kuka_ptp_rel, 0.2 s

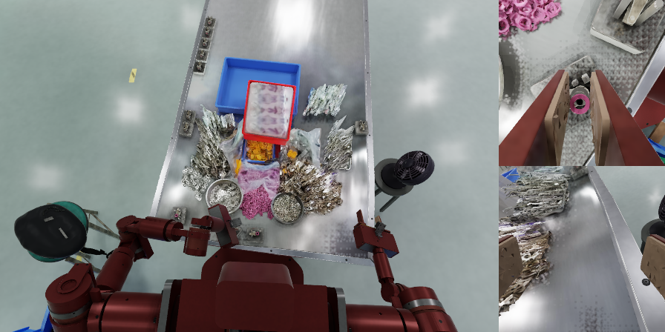R joints 60 -77 -73 -116 38 24 0, 330 -424 81, 91 -2 -41, -16 -93 -32, 74. L joints 43 86 -11 -115 -43 98 -30, 267 80 67, 12 -27 -96, -92 -40 0, 11. Camera 79 4 1167, 37 3 -93, 5 -100 -1

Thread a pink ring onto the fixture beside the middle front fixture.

L: PTP_REL {A1 0.57, A2 -0.38, A3 0.24, A4 0.17, A5 0.62, A6 -0.47, A7 0.40}
L: GRIP(0.0)
